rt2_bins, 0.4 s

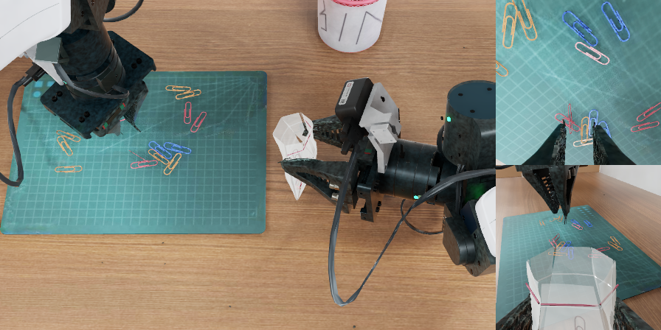R 368 -16 70, 32 93 -19, 94 -33 -2, 48. L 407 183 61, 10 -5 -99, 79 -60 11, 19. Camera -22 7 715, 50 5 -87, 4 -100 -3

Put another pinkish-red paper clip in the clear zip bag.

0 128 128 128 128 128 128 138 128 128 123 130 130 134 201
